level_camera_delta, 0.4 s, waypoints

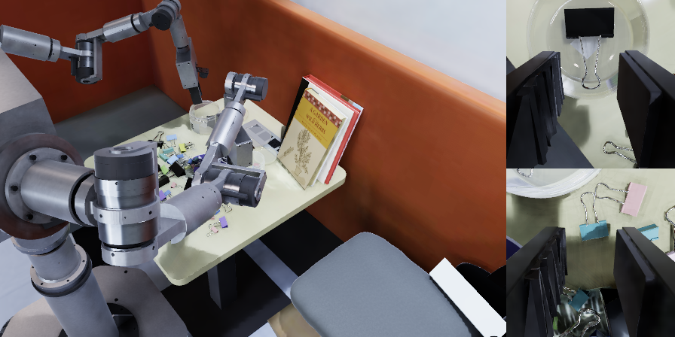R -55 895 926, -1 100 0, 42 0 -91, 27. L -180 820 1192, 14 99 2, 10 0 -99, 30. Camera 939, 0 69 72, 100 1 0

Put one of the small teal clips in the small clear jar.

R500528499500501500501 L500500500500500500499
